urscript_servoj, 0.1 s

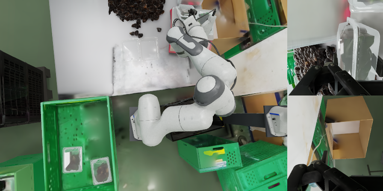R joints 3 -63 9 -161 4 126 7, 346 -446 395, 46 0 -89, 1 100 1, 88. L joints 94 -43 -117 -131 3 202 -138, 647 233 208, 83 -5 -56, -56 4 -83, 59. Camera 37 617 1165, 10 -9 -99, -1 -100 9
servoj([0.0479, -1.1037, 0.1568, -2.8046, 0.0692, 2.1906, 0.1160]) # right
rq_move(0) # right
servoj([1.6482, -0.7446, -2.0452, -2.2880, 0.0456, 3.5257, -2.4130]) # left
rq_move(83) # left

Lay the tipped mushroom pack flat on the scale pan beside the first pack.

servoj([1.6446, -0.7306, -2.0439, -2.2922, 0.0513, 3.5156, -2.4091]) # left
rq_move(51) # left
